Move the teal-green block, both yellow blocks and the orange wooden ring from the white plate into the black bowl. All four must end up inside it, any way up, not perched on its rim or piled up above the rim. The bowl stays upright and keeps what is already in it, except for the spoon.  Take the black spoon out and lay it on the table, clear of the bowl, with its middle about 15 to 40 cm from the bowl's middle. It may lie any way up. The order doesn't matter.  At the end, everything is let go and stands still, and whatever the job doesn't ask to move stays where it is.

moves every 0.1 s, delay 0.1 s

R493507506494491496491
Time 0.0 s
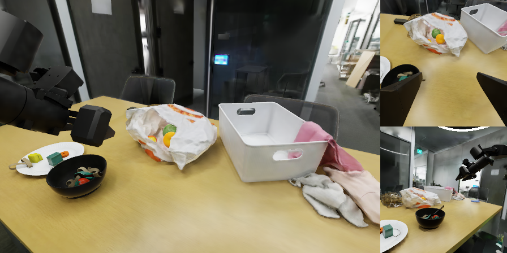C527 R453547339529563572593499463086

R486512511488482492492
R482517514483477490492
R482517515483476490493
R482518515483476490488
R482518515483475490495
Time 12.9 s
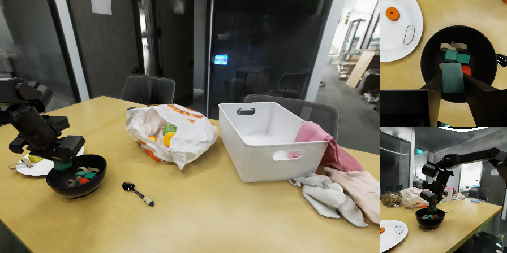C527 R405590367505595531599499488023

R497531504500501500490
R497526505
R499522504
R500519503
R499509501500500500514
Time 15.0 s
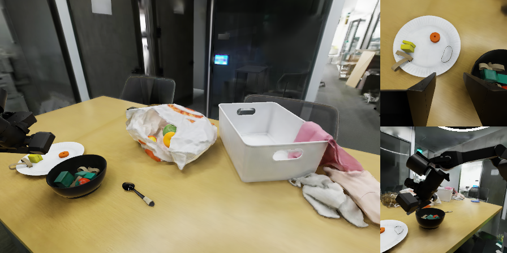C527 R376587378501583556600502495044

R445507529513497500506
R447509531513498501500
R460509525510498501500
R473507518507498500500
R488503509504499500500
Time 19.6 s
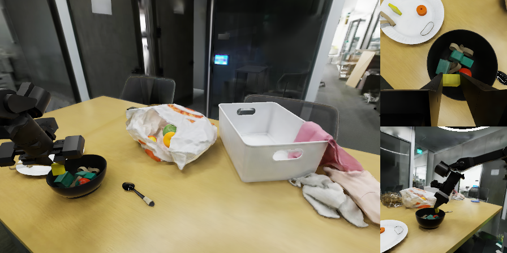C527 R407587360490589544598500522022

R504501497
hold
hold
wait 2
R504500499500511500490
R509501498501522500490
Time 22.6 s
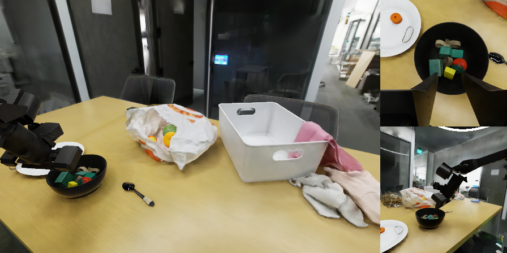C527 R407588360505587550599501489038

R443503531510499502507
R443503531510499502500
R444502532510499502507
R443502532510499502500
R445505533510499501507
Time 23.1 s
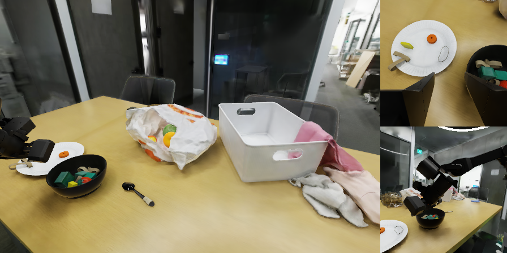C527 R376589377501576565600505493050

R446507535510499501500
R449509536510498501506
R452510536509499502500
R466509528507500502505
R477506520505500501500
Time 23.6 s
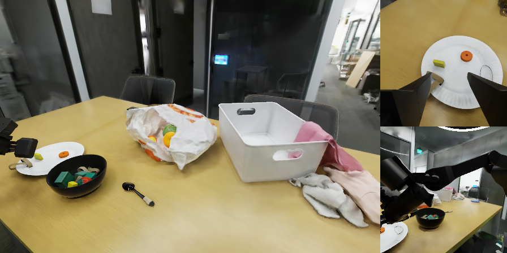C527 R352595394498566575600508496056

R489503510
R496500503
hold
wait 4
R499507506499503502500
R499514513499506505500
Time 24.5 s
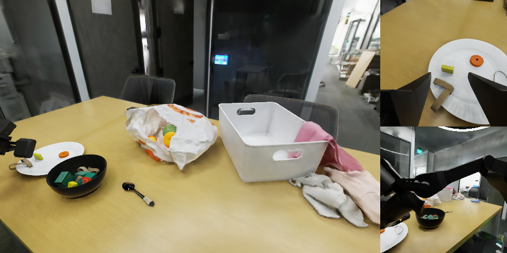C527 R350596397498564577600509495058

R499521518499505504494
R499525520499504503494
R499520518500502501495
R499516514
R499511511
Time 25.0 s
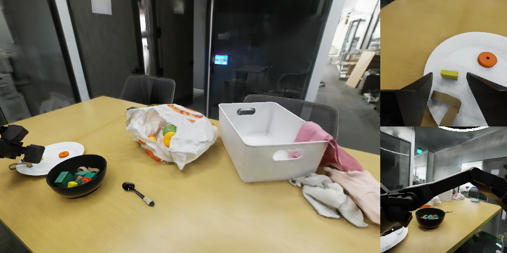C527 R349607405500565576598513488049

R500511509
R500506505500499500466
R501501502500500500466
R500500501500500500480
R499499500500500501488
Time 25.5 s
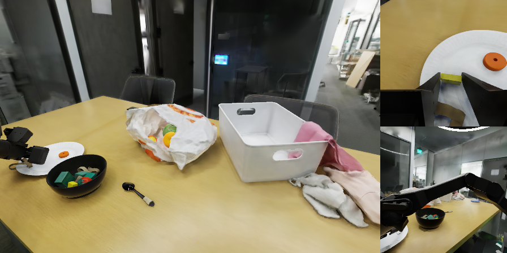C527 R349609408500564577598513489029

R499501500499500500488
R501502500499500500488
hold
hold
hold
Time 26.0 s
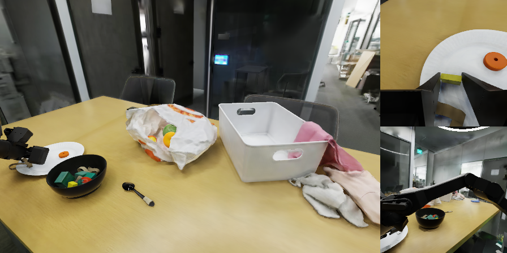C527 R349609408500565576599513489029

hold
R499488500
R500477501
R505468496499500500490
R509465492497501500490
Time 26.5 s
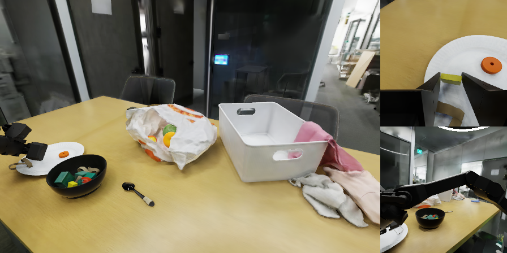C527 R349602407500565576599513489029

R522469479492502499490
R535472470488503499490
R545480467486504499490
R549486468485504499490
R552494470485503499490
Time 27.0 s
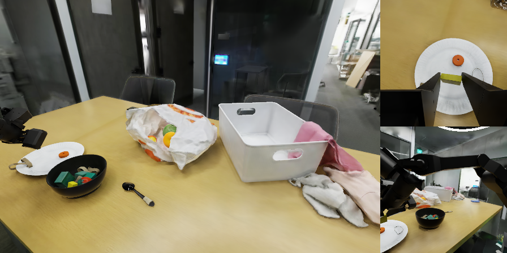C527 R364589396504577564598510482029

R554498472485503499490
R555501473486503499490
R555502472486503499490
R552505473486503499490
R550507474486503499490
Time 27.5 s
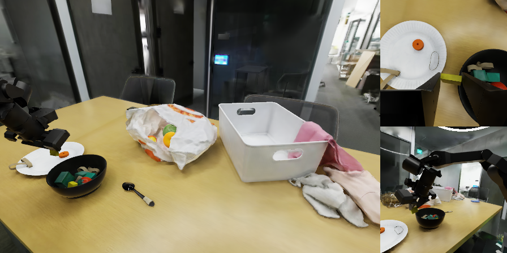C527 R394588381508591540596503473029

R537507481490503499490
R525506486493502499490
R511502494497500500490
R504500498
hold
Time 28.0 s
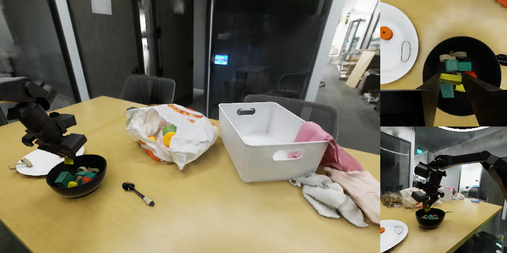C527 R405590375510595530596499471029

hold
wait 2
R499511503
R498523506
R497527506
R498524505
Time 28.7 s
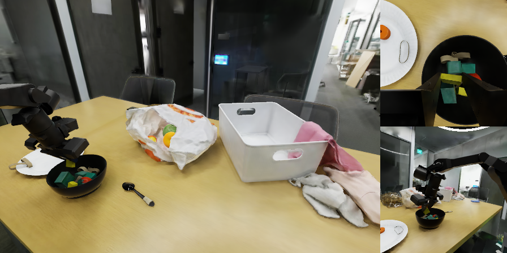C527 R405596376510595530596499471029

R499519503
R500517503
R500509501500500500514
R500503500500501500512
R500500500500501499509
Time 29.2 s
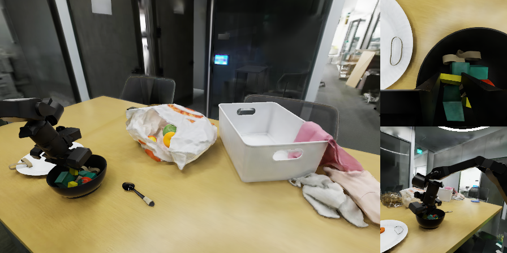C527 R404603377510595530596499471044

R501499500
hold
hold
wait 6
R500488498
R499478497
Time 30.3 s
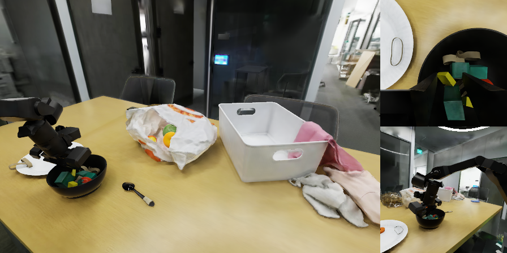C527 R404602377511595530596498471039

R495465499504496500500
R491459501509492500500
R475475514513487499509
R460495527516485499509
R451509535516485499509
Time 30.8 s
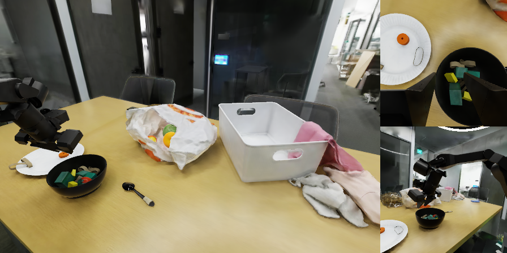C527 R395588382505588547599502486050

R452512537516485498500
R456514538515486498507
R458516538515486498505
R470516529511490499505
R480511521508493500500
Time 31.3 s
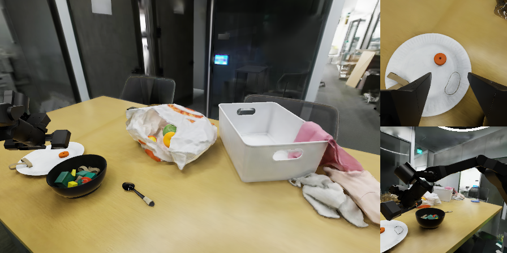C527 R374596400494574567599499510057

R491506510503497500500
R497502503
hold
hold
hold
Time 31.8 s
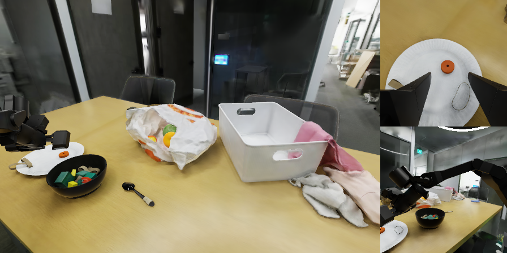C527 R372597403492572569599500512058

hold
R500509506
R499517512
R499525517500500500496
R498525519
R498521516500500500495
R499516513
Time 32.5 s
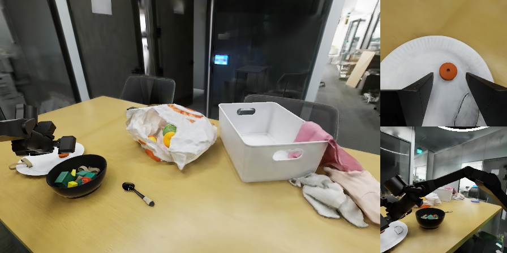C527 R372607409492572569599499512052

R498512510
R499511508
R499507504500499500468
R499501501500499500468
R499499500500500500483
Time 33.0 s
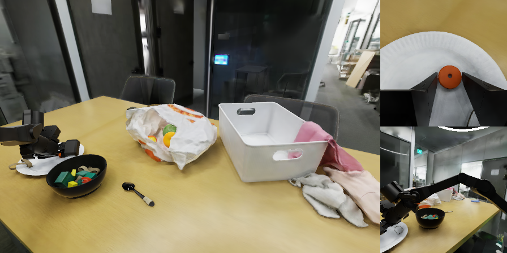C527 R371613413492572569599499512031

R501499500500500500491
R500498501501500500491
R500501500500500500491
hold
hold
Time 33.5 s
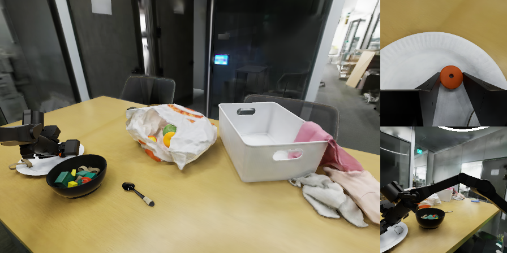C527 R371612413492572569599499512031

hold
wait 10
R501489499
R501478500
R504467496498501500490
R506464491497501500490
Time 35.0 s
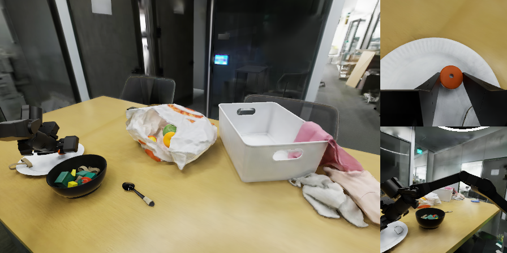C527 R371607413492572569599499512031

R518467478492504500490
R528466469488506500490
R540476463485508500490
R545483463485508500490
R549494465486507500490
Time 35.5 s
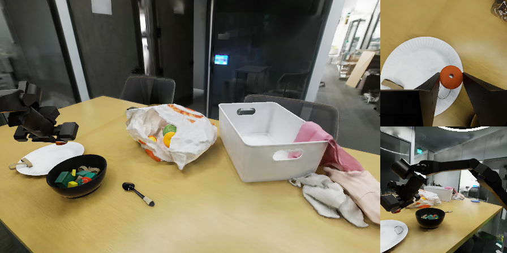C527 R384591400498583556600500503031

R551498467486507500490
R550503469487507500490
R549506469487507500490
R536507477490505500490
R524506484493503501490
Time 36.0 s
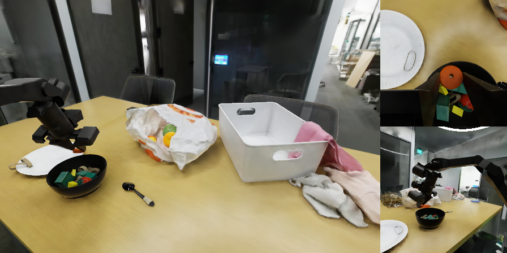C527 R411591384504594534599499489031

R510503493497501500490
R504500498
hold
hold
hold
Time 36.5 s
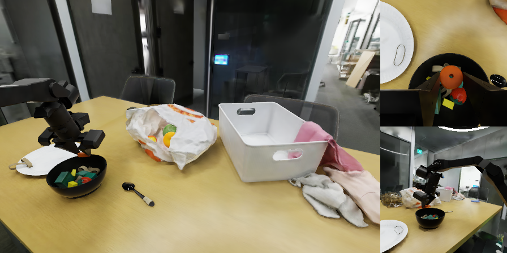C527 R413591382504595531599500488031

hold
R501511502
R502523504
R501527503
R500523503
R500519502
R500517502
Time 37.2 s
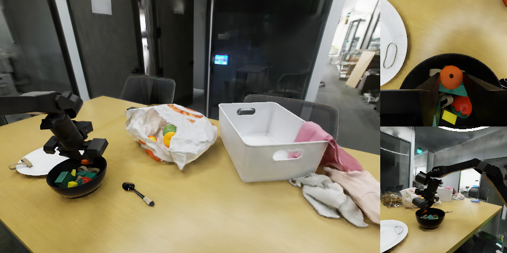C527 R413601383504595531599500488031

R500510502500500501514
R500503500500500501514
R501500500500500500511
hold
hold
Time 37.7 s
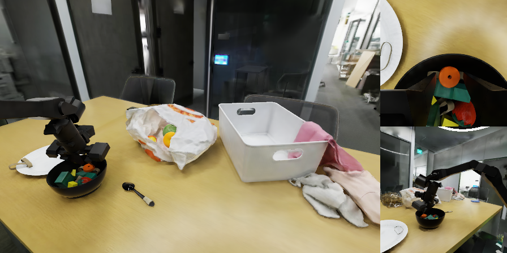C527 R413604384504595531599500488043

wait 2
R500490498
R499480497
R499468496501498500509
R499462496503496500509
R500458484505494500519
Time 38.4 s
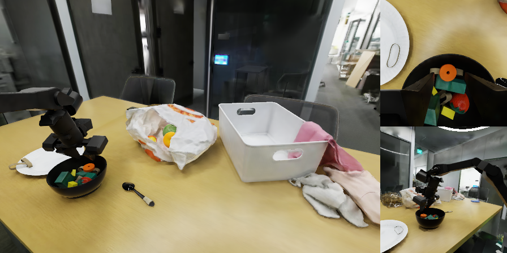C527 R413593382503594533600500491053

R501458472507492500514
R501464464507492499520
R501469463506492499510
R501478471505494500512
R501486480503496500500
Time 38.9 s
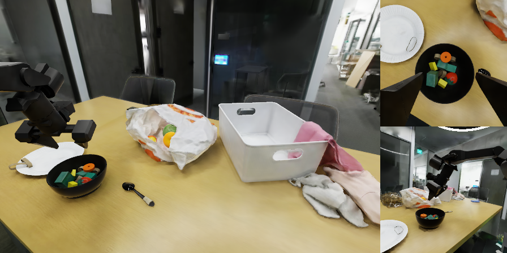C527 R413575367498590543600500504081

R500493490
R501498496
hold
hold
hold
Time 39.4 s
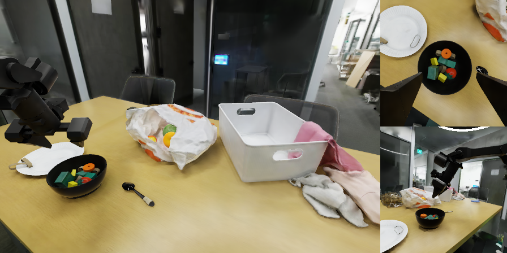C527 R414573365498590544600500505085

hold
hold
hold
hold
hold
